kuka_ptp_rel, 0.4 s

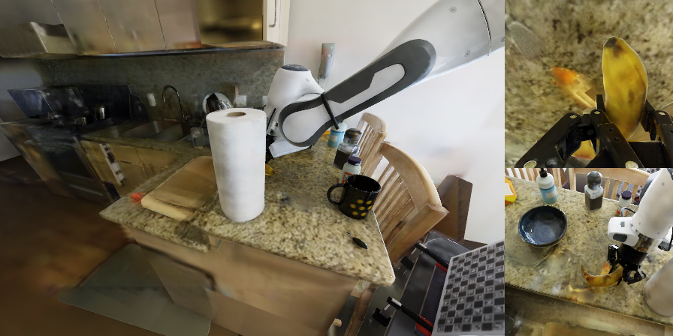R joints 21 22 -5 -104 -3 146 25, 699 197 45, 34 4 -94, 11 99 8, 39. Camera 280 559 378, 67 -52 -53, -63 -78 -2

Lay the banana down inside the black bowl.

PTP_REL {A1 0.04, A2 0.01, A3 0.00, A4 -0.04, A5 -0.02, A6 0.04, A7 0.05}
GRIP(39.3)
